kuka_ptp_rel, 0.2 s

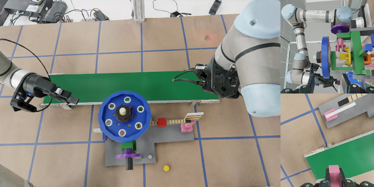R joints 92 -99 112 -110 -91 202, 447 -231 265, 11 -2 -99, 35 94 2, 16. L joints -65 -115 -98 -154 49 -82, 403 216 289, -40 -91 10, 1 -11 -99, 48. Camera 179 -22 807, 41 3 -91, -2 -100 -5

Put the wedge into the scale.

R: PTP_REL {A1 2.80, A2 -7.67, A3 5.46, A4 1.11, A5 -0.24, A6 -2.65}
R: GRIP(0.0)
L: GRIP(48.4)
